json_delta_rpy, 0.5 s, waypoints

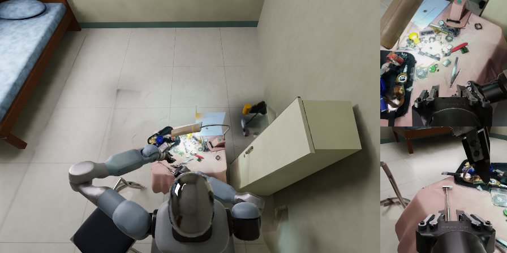R 425 155 22, 48 67 -57, 81 -58 1, 26. L 451 118 139, 26 -36 -90, -81 -58 -1, 40. Camera -83 -2 1435, 52 0 -85, -2 -100 -1

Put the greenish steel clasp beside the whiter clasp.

{"right": {"position": {"x": -26.7, "y": -71.6, "z": 49.6}, "rotation": {"roll": 0.5, "pitch": -0.8, "yaw": -5.7}}, "left": {"position": {"x": 8.3, "y": -28.0, "z": -23.5}, "rotation": {"roll": -0.5, "pitch": -0.6, "yaw": 10.6}, "grip": 0.40}}
